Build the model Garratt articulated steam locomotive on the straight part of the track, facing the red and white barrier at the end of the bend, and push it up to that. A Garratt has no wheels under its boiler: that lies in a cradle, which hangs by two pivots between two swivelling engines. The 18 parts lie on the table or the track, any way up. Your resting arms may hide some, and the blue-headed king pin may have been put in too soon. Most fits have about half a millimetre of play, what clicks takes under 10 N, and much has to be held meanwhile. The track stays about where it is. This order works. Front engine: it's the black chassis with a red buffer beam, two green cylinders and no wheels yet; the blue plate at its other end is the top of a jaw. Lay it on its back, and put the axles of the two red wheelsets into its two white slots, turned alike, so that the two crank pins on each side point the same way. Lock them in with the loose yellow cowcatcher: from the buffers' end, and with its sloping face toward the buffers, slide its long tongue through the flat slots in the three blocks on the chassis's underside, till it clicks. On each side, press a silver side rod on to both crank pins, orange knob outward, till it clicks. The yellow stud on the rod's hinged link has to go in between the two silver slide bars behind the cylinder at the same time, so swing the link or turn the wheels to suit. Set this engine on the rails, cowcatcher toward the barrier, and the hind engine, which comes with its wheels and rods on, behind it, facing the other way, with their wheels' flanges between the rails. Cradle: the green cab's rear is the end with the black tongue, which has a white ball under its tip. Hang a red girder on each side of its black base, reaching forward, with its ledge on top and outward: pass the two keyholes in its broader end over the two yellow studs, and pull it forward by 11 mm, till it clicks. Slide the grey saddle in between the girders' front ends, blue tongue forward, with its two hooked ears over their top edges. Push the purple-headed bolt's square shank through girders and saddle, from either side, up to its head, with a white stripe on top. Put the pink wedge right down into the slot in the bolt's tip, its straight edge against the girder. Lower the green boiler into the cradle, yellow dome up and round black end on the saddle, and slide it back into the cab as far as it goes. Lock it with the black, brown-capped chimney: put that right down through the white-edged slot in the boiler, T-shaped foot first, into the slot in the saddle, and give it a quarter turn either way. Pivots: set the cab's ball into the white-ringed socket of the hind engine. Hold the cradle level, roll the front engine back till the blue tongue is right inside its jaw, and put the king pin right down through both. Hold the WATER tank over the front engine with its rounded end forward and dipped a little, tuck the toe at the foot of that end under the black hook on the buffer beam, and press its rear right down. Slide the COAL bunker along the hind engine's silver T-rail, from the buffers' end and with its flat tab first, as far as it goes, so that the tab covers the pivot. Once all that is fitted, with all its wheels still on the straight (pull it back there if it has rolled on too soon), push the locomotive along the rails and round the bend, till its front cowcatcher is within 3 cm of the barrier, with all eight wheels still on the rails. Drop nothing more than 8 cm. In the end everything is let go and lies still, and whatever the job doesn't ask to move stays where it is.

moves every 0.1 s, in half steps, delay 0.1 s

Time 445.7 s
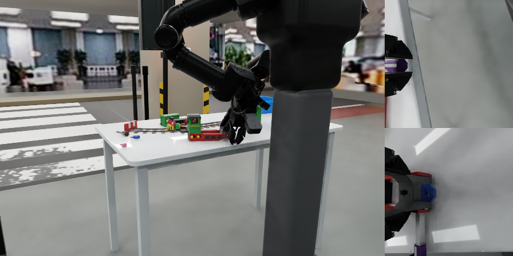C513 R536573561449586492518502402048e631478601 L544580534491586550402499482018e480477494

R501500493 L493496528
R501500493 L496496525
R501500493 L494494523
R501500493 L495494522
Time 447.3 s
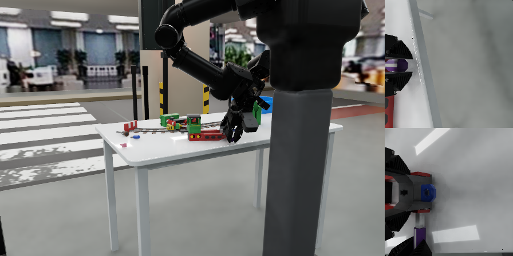C513 R536573561449586492517501402048e631478601 L542580540490586550402499482018e480476497

R501500493 L498496512
R501500493 L500496510
R501500493 L500496510
R501500493 L499496507
R501500493 L499496507
R501500493 L499496507
R501500493 L499496507
R501500493 L499496507
R501500493 L499496507
R501500493 L499496507
R501500493 L499496507
R501500493 L499496507
R501500493 L499496507
R501500493 L499496507
R501500493 L499496507
R501500493 L499496507
R501500493 L502496504500500500490
R501500493 L502498501
R501500493 L501498498503500500490
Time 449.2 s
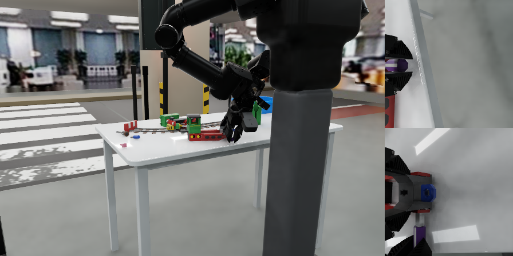C513 R536573561449586492517501402048e631478601 L542580541490586550402499482018e480476497

R501500493 L502498497
R501500493 L502500497503500500514
R502500494 L502500497501500498510
R502500494 L502500497498500499507
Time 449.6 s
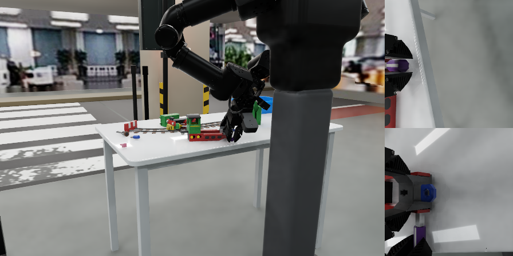C513 R536573561449586491518501402048e631478601 L543579542491584553402500482025e480476497

L499504489
L497506488
L497506488
L497506488
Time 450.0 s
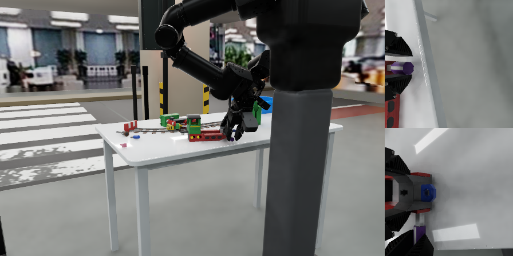C513 R536573560449586491518501402048e631478601 L543579542491585552402500482026e480476497

L498504490
L498504493
L499502494
hold
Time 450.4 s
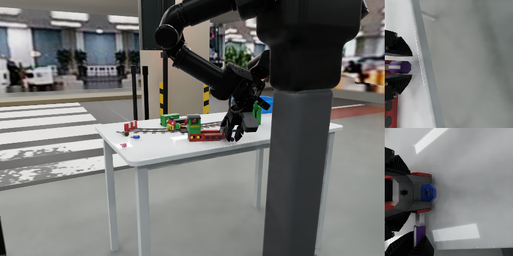C513 R536573560449586491518500402048e631478601 L543579541490585552402500482026e480476497

hold
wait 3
R500500500500502500490
hold
R499500502500504500490
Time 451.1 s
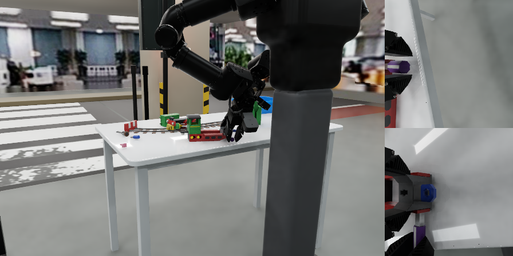C513 R537573560449586491517500402048e631478600 L543579541490585551402499482026e480476497

hold
hold
hold
hold
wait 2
